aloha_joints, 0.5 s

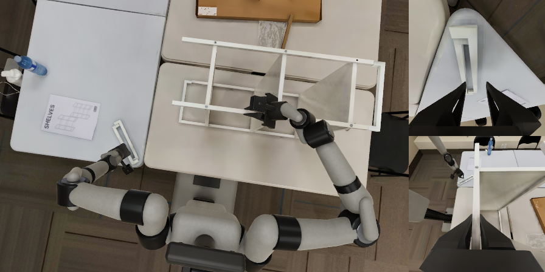R joints -47 73 -26 -131 48 33 -65, 398 -80 509, -2 74 -67, 100 2 0, 15. L joints -44 77 -103 -85 -57 6 -11, 192 467 74, 21 18 -96, -62 78 1, 40. Camera 227 38 1309, 8 2 -100, 15 -99 0
[-0.764, 1.340, -1.795, -1.485, -0.997, 0.107, -0.188, 0.45, -0.821, 1.274, -0.452, -2.286, 0.836, 0.577, -1.128, 0.16]

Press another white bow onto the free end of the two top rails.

[-0.661, 1.237, -1.722, -1.347, -0.979, 0.114, -0.148, 0.45, -0.821, 1.274, -0.452, -2.286, 0.836, 0.577, -1.128, 0.00]
